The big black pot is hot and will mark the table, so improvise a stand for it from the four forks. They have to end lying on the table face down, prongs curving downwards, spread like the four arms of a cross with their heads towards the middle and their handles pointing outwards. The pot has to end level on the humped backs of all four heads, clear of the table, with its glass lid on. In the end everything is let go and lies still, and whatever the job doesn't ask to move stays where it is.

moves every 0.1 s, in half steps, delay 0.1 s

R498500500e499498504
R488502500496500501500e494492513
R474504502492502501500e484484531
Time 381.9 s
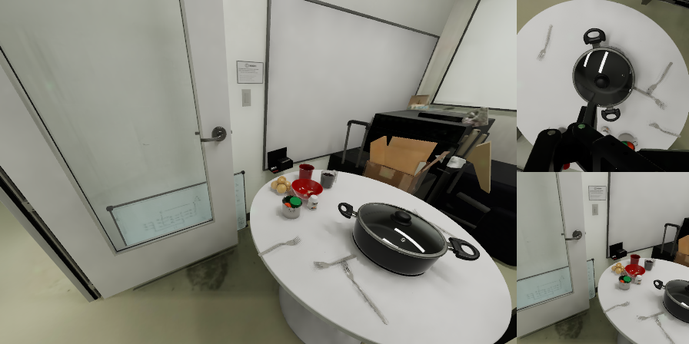C528 R630488321505599510432511428089e719419238

R456506505484504504500e473474551
R436508508479508505500e459466573
R417512513473510506500e442460596
R402520519470512505500e424458613
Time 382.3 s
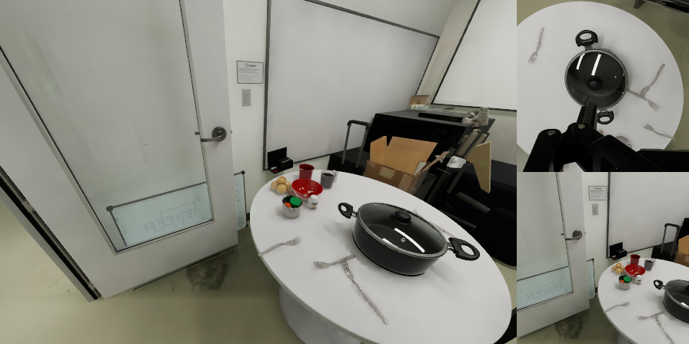C528 R625490321504600503431505428089e715416244

R388532523466516501500e404460628
R377546529465520499500e384466639
R368560535463522496500e364478644
R362578537464524491500e346494645
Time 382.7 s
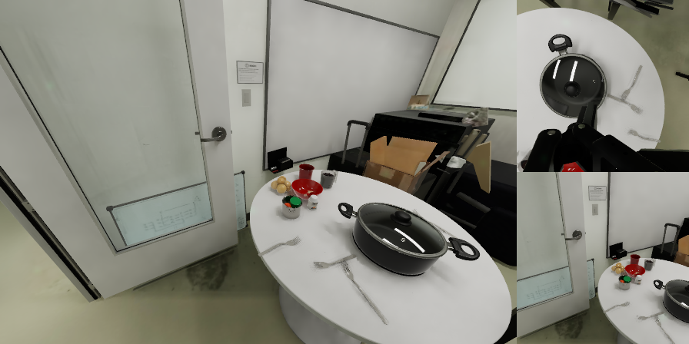C528 R613495323503599489426494433089e706412258

R359596542466526487500e330512642
R357616542469530483500e316532634
R357636542474530478500e306556623
R363654541480530475500e300578608
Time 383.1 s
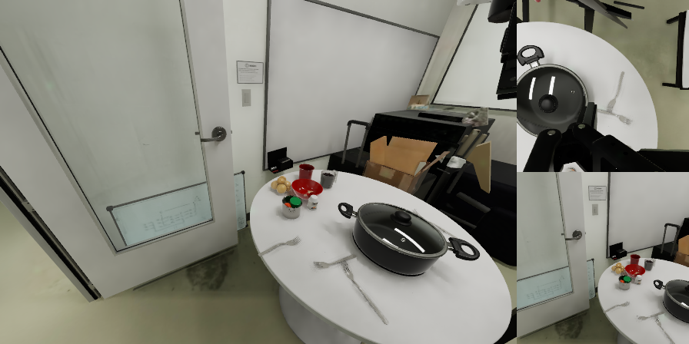C528 R593513327507595469417489445089e681414278

R370672538485530470500e297600588
R380686535491528469500e300620567
R393696531499526466500e307638548
R407702526505524465500e318654528
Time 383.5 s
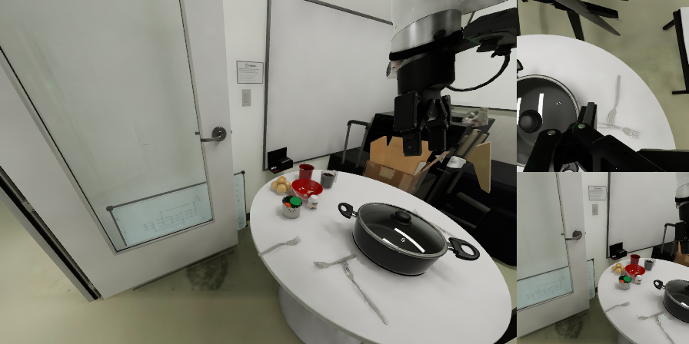C528 R578540330517591461410498457089e655428289

R418704521511520466500e333666509
R431702515515516465500e351674495
R443698511517512467500e370678484
R455690507521508468500e391678474
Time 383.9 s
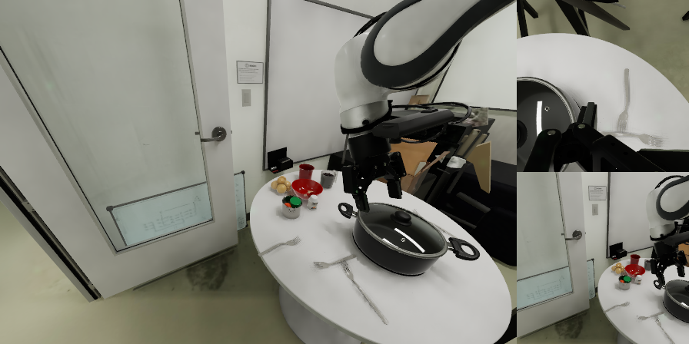C528 R571571330529588463408516465089e633449290

R466678503522504472500e410674469
R476664500522502474500e430666464
R481646497523500476500e446654464
R487628496521498481500e460640466
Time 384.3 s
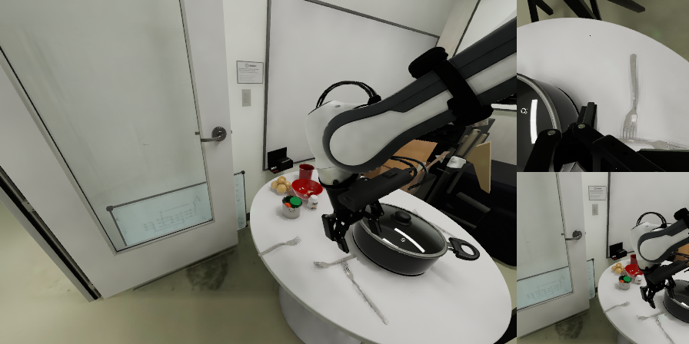C528 R569598328541586471411532469089e621471285

R491608495520496483500e473624470
R493588495516496485500e482604476
R493564497513498490500e489582483
R492540501509500493500e495558493
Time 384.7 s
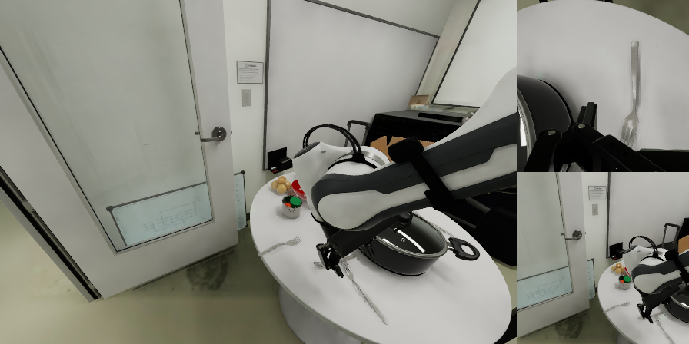C528 R570614325549585480415541469089e617486280

R491516505505502495500e498536498
R489500506
R490492503
R492490501
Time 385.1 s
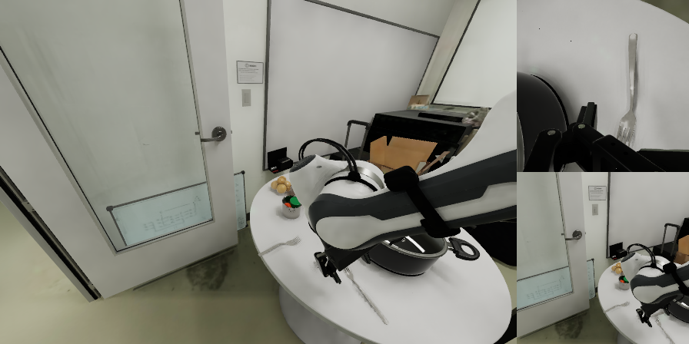C528 R570617326550585483415543469089e616491279

R494492499
R496494499
hold
hold
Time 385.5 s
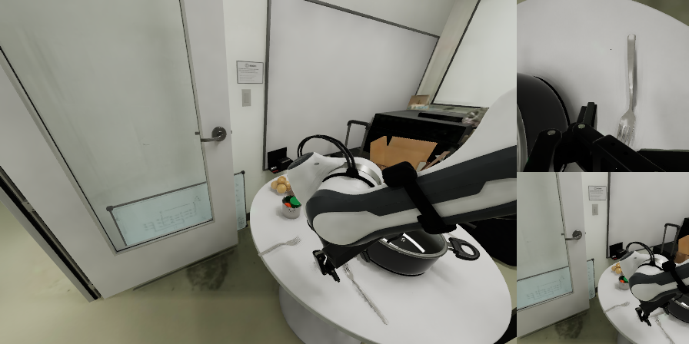C528 R569616326550584482415544470089e616491280

hold
hold
hold
hold
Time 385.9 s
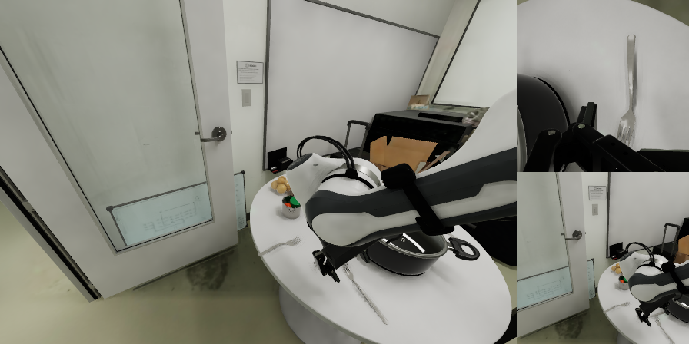C528 R569616326551584482415544470089e616492280

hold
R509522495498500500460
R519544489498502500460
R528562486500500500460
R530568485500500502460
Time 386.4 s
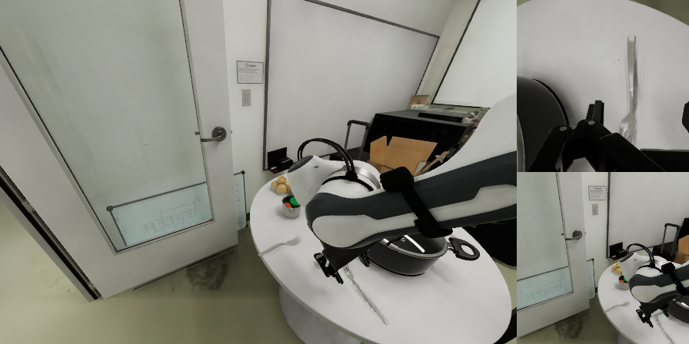C528 R571619325551583480416545471067e616494280

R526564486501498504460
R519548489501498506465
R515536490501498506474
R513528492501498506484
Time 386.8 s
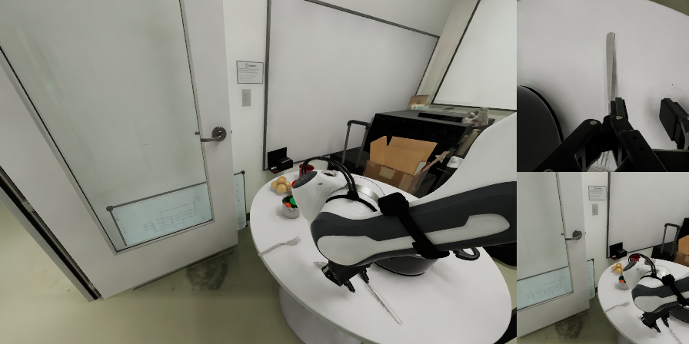C528 R575627324552583480416546471034e617497279

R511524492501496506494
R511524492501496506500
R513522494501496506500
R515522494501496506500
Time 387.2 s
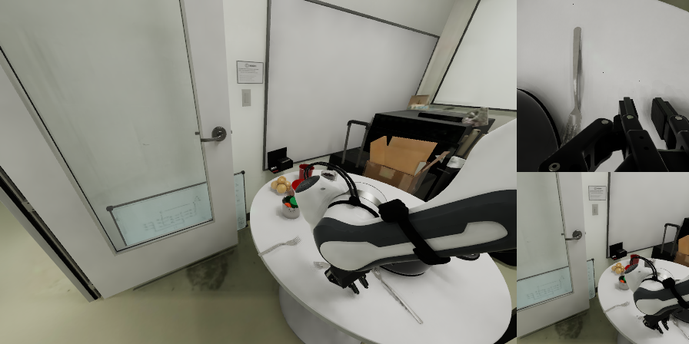C528 R577630323552583480416546472022e617498279

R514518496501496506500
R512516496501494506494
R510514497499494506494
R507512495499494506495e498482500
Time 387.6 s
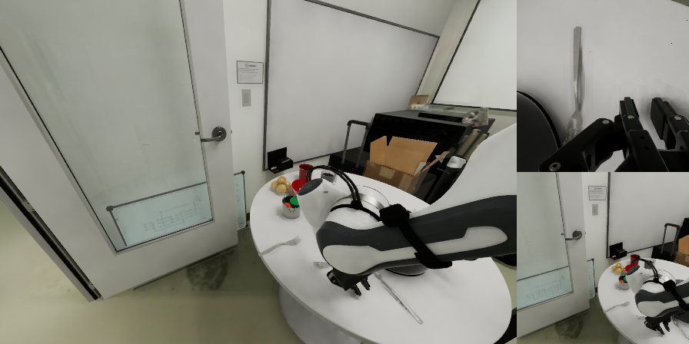C528 R578631323552583480415546473016e616498279

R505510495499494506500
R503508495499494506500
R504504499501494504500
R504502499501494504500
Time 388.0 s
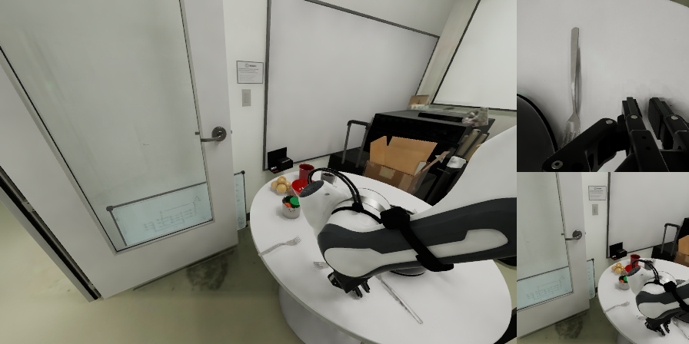C528 R578633323551584480415545473016e616498279

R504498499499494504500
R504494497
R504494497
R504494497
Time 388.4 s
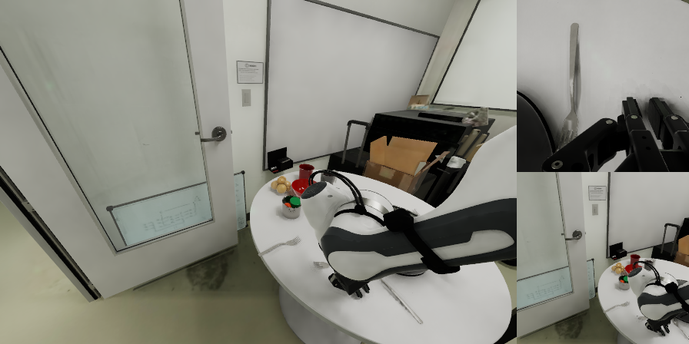C528 R579633323550585481415544470016e616497279

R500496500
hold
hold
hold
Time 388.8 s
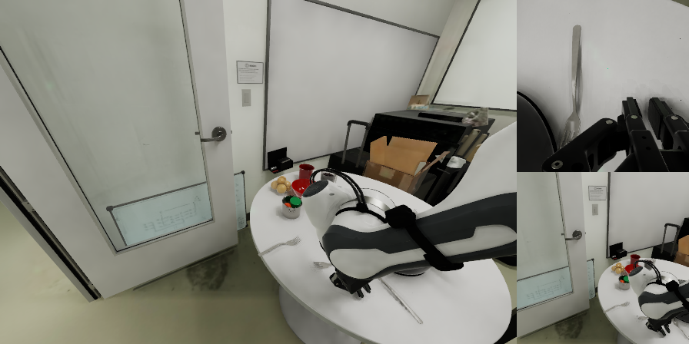C528 R579632323550585481415543470016e616494279

hold
R500482502
R500462500
R504440501
R508422501
R531420507502500498540
R552426512502500498540
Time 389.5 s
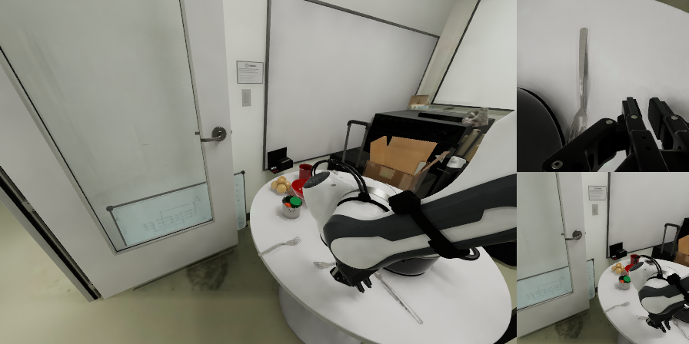C528 R579624324549585480414542470019e616489278

R561446513501500496540
R554464512502500498540
R542478512504500497532
R532484511504498499523
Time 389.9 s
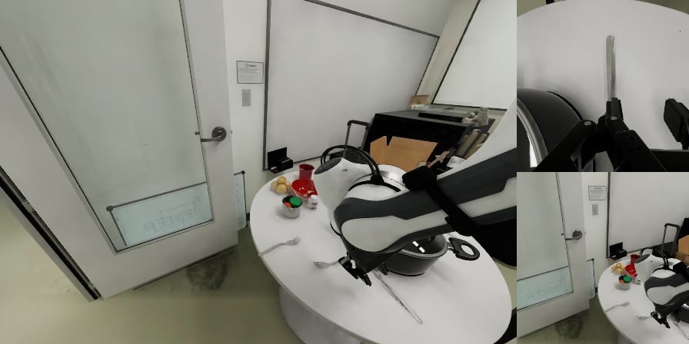C528 R585619325550584479415543470050e617481277

R526486510506498499514
R522486511506498499505
R520486513
R516486514
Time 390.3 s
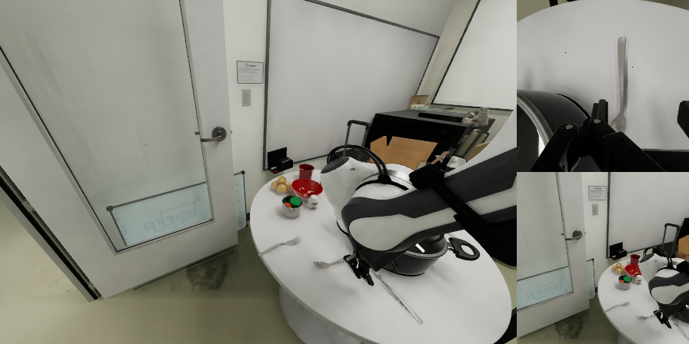C528 R590618325550584479415543470069e617479276

R510486513
R506488511
R502488510
R500490510
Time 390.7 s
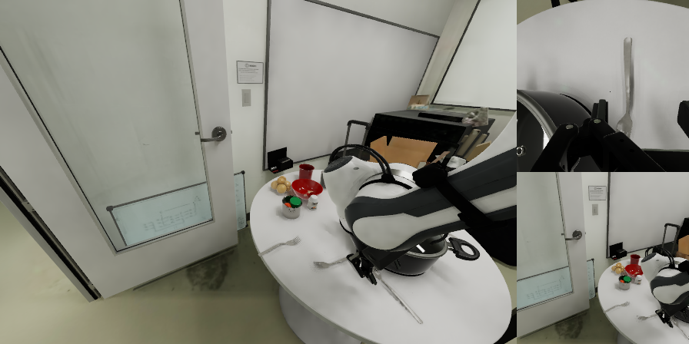C528 R591617326550584479415543470069e617478276

R500490510
R500490510
R499492508
R499496504
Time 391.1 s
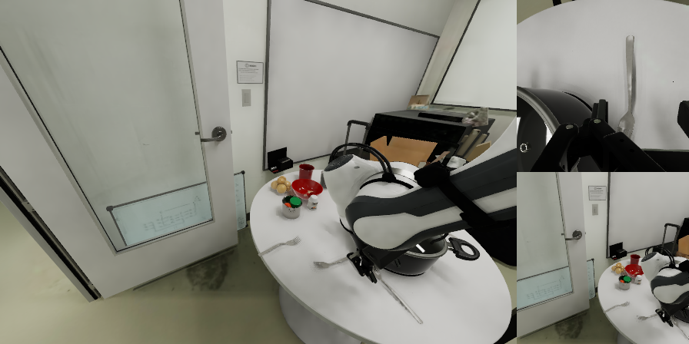C528 R591617327550584481415544470069e617477275

hold
hold
hold
hold
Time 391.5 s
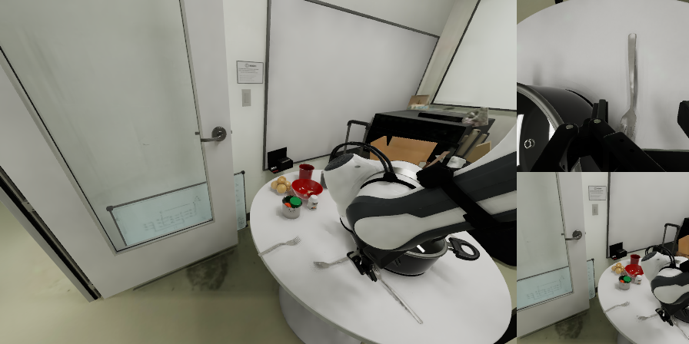C528 R591616327551584482415544470069e617477274

hold
hold
hold
hold
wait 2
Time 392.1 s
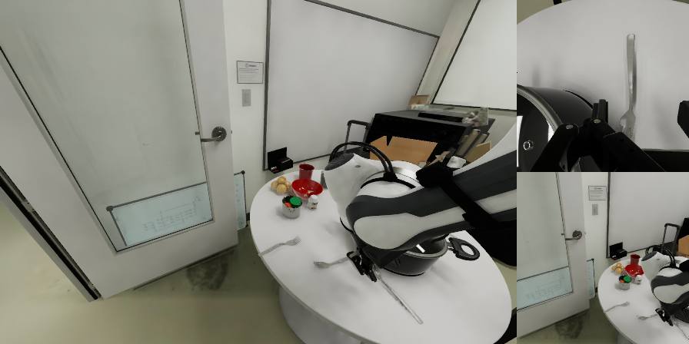C528 R591616327550584482415544471069e617477274

R509522495498500500460
R519542489498500500460
R528560486500498500460
R532570483500498500466
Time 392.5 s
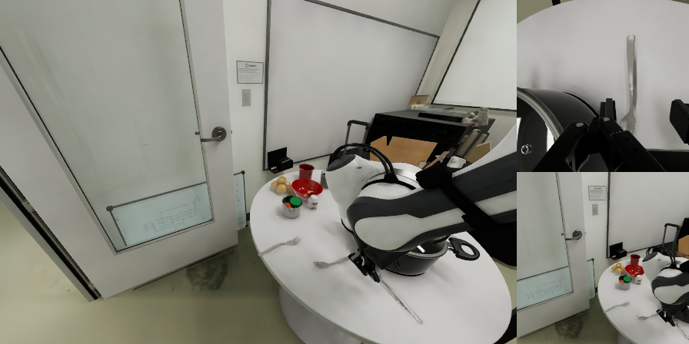C528 R593619326550585481415543471047e617478274

R530566485500498500476
R523552488500500500485
R517540491500500500495
R513532494
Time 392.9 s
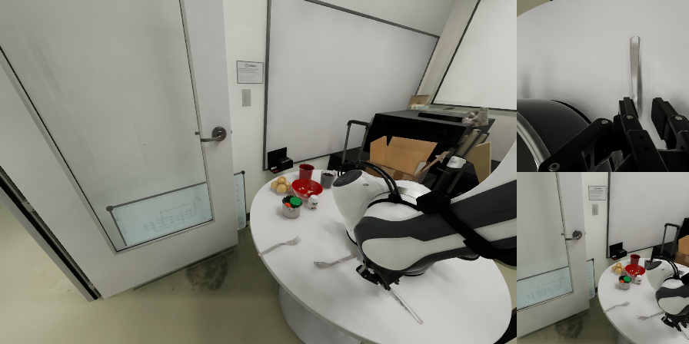C528 R597626324550585482415544471022e616482273

R511530492
R509528493
R511526494
R514526496
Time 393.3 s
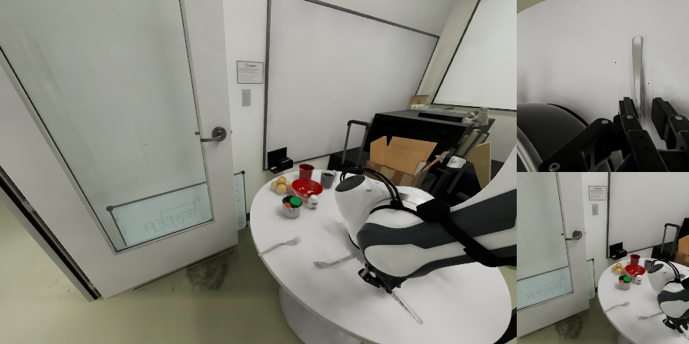C528 R599629324550585482415544471022e616483273

R510522497
R510520497498500500494
R507520495498500500494
R505518495498500500495
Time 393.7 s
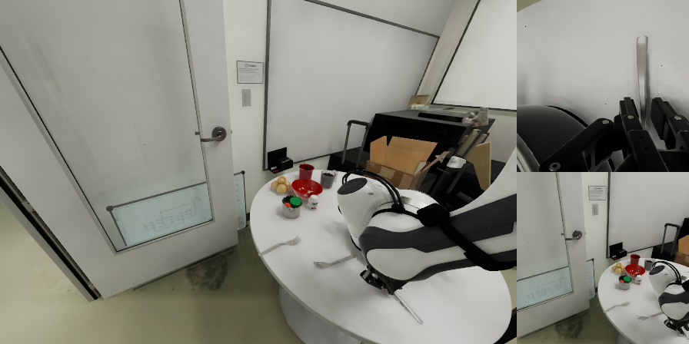C528 R601630324550585482415544471016e616484273

R501516496
R499514496
R499514496
R499514496
R499514496
R499512496
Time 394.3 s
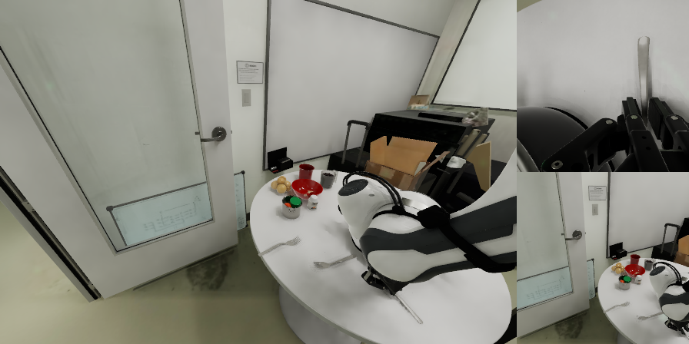C528 R601631324550585482415544471016e616484273

R498508498
R496504501
R494502503
R494500503
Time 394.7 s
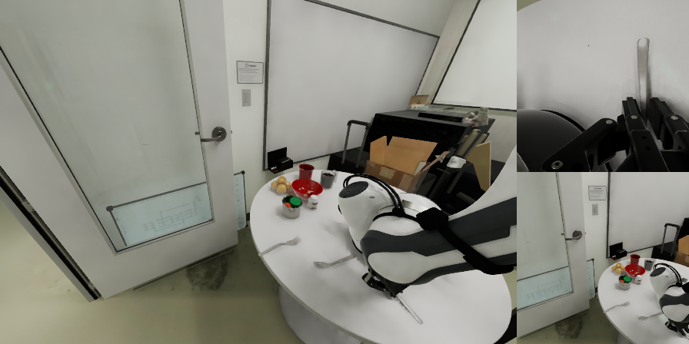C528 R601632323550585481415544471016e616485274

R498500500
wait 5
R506500501
R510502502
R515502504500500500494
R515502504500500500493
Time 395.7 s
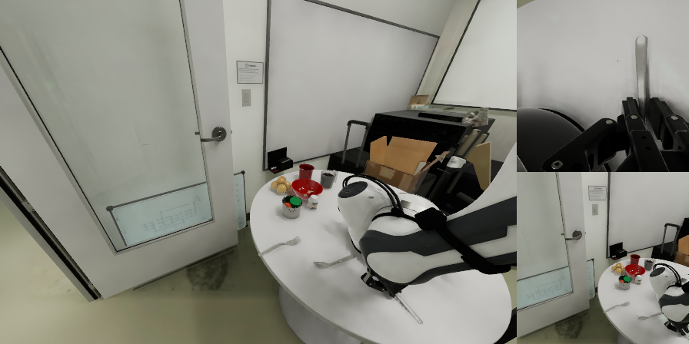C528 R602633324550585481415544470015e616485274

R515502504500500500495
R512502502
R510500502500500500489
R510500500500500500489
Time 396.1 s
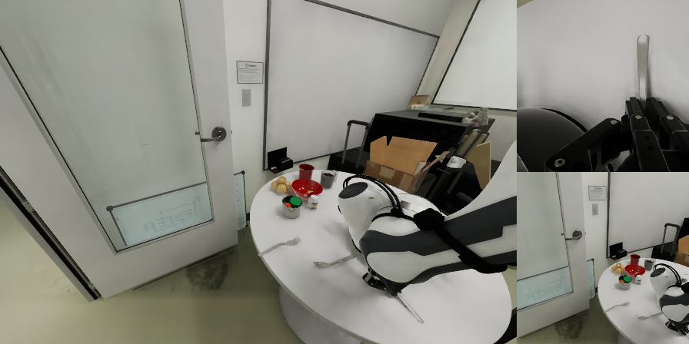C528 R603633324550584481415544470007e616486275

R508498501500500502492
R508498501500500502494
R495490491500500502494
R481482481500500502494
R462478465
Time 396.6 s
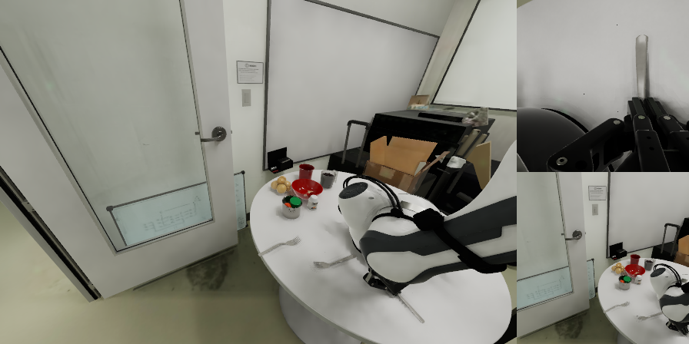C528 R603633324550584481415544470006e616485274

R444474452
R453448457500504502494
R471422468499508504494
R489400479497514509494
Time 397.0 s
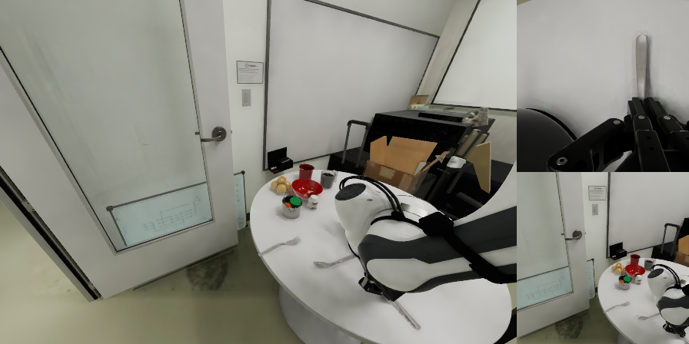C528 R595631320548586482415541468006e616482272

R504384489496518513494
R513376492495520517494
R517374493493518519494
R520380497493516521494
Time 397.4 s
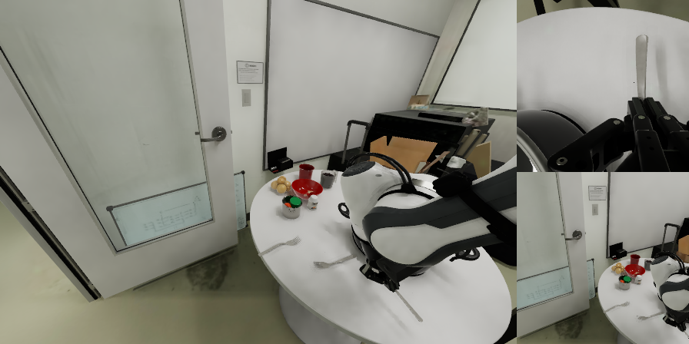C528 R594619321542588478410536474006e618472272

R520384501493516523494
R524392510496516525494
R525396518496516525494
R529406530496516525494
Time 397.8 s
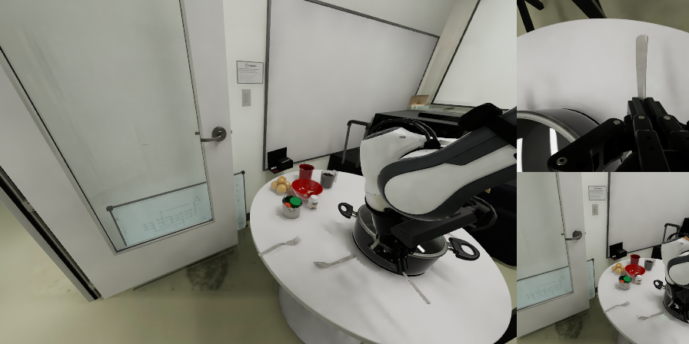C528 R595605324530592474405525480006e623458274

R530414540496516527494
R534426549496516527494
R535436557496516527494
R534446562498516527494
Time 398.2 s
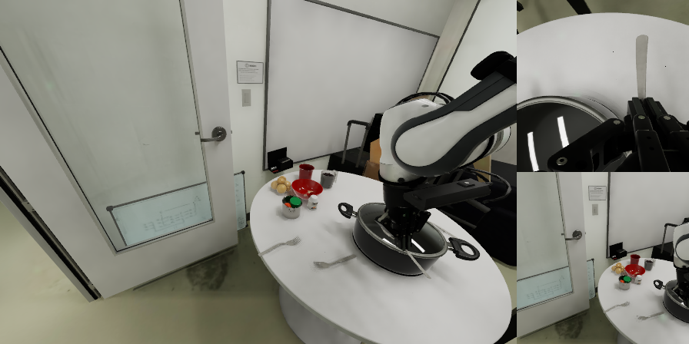C528 R599593334515594470402512488006e630447279

R532452566498516527494
R532458566500514526494
R531464568500514526494
R529468570500514526494
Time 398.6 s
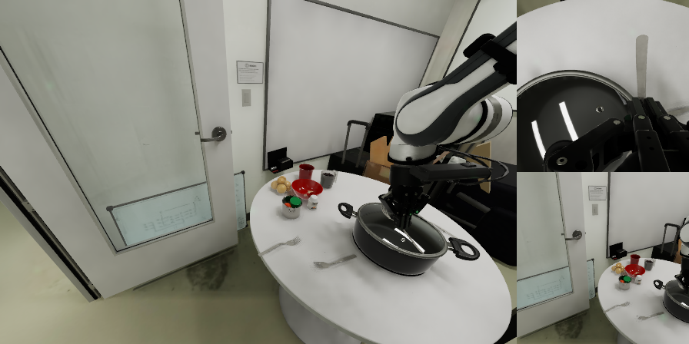C528 R603589344503595469400501494006e635443286

R529472570500514524494
R527476573502514524494
R524478575502514526494
R520480576502514526494
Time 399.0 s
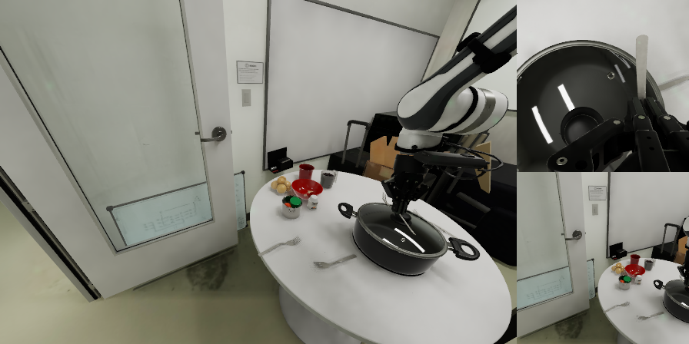C528 R610586358488595470401488502006e640442295

R518482578502514526494
R516486576502514526494
R514490577502514526494
R514496577500514526494
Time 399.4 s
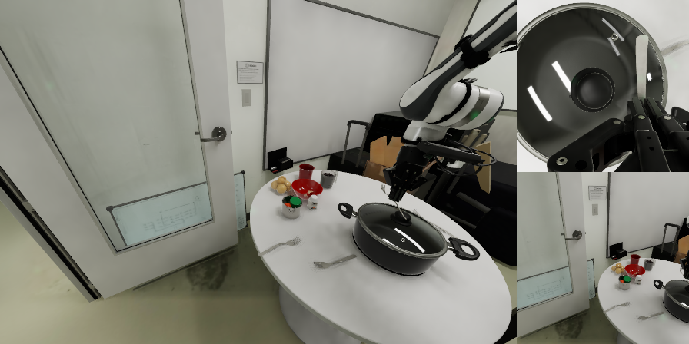C528 R615585372474593475403476510006e644442303

R514502577500512526494
R514508579500512526494
R514512581502512524494
R512516581502512524494
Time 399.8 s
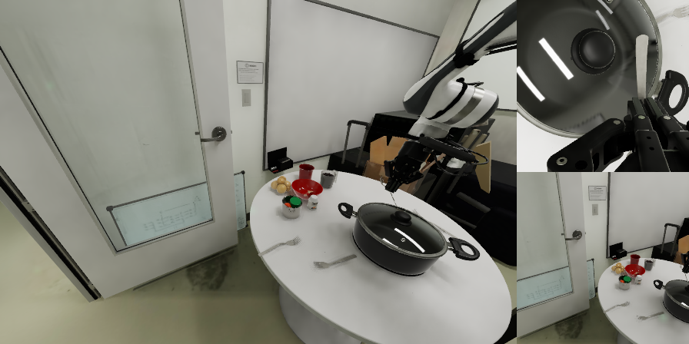C528 R620585385461590480408464516006e648445311

R512518581502510524494
R511522581504510526494
R511526583504510526494
R511534581504512526494
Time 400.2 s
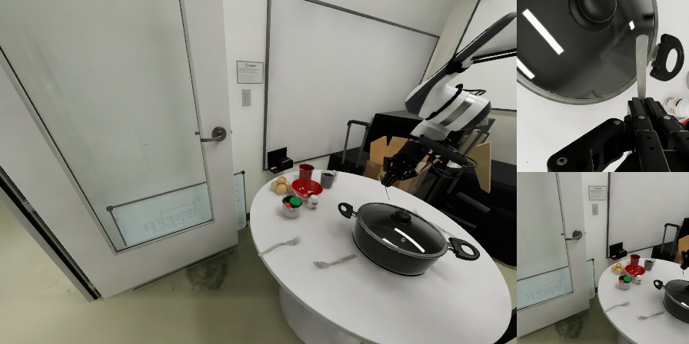C528 R624587397450585486414453521006e652450320

R510538579504510524494
R510548575506510523494
R507554574506510523494
R504564566508510525494
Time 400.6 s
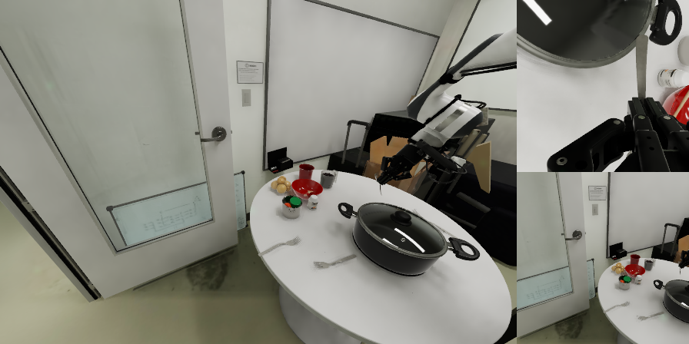C528 R628593409440580493422443525006e657458328

R501572559508510525494
R497580547508510525494
R496586539508510523494
R491590532510510523494
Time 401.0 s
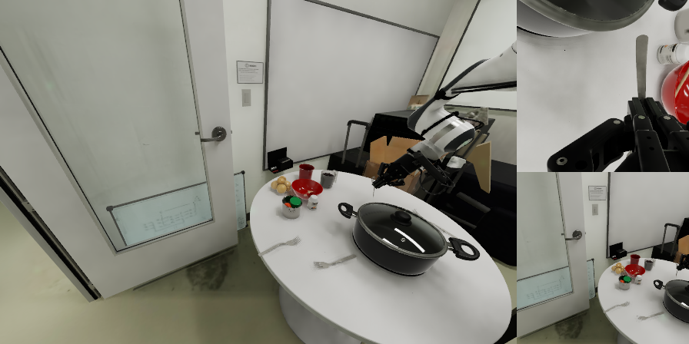C528 R631604416431573501430434528006e661469336

R490592524510510523494
R487590518510510525494
R486584514510510523494
R488564512509506519494
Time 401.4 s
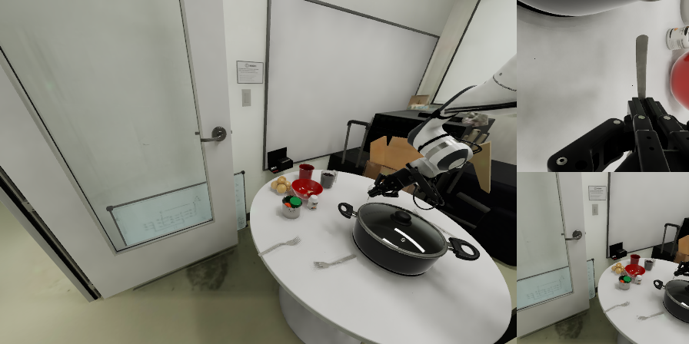C528 R631618418425565510439426529006e665481340

R487552510506504513494
R485540510506502511494
R483534509505502509494
R485530506503500510494
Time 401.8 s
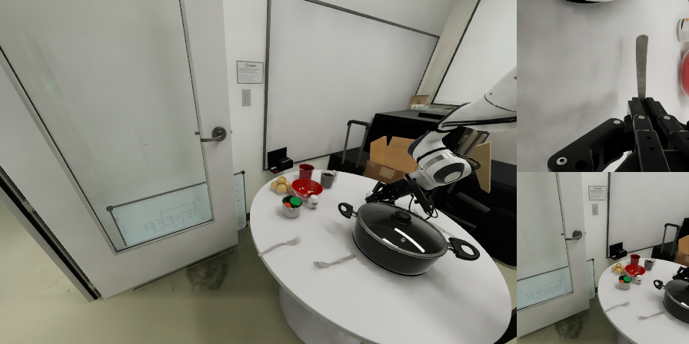C528 R631626419422562514444422528006e667489342

R486524504503500508494
R488522504503498506494
R488518504
R488518502
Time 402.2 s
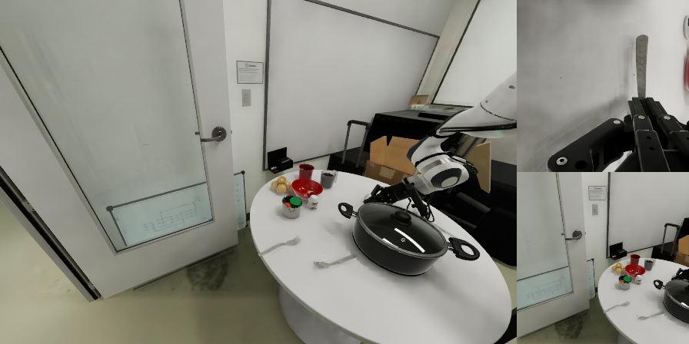C528 R631630420422561515444422528006e668493343

R488518502
R490518500
R490512500
R492510499
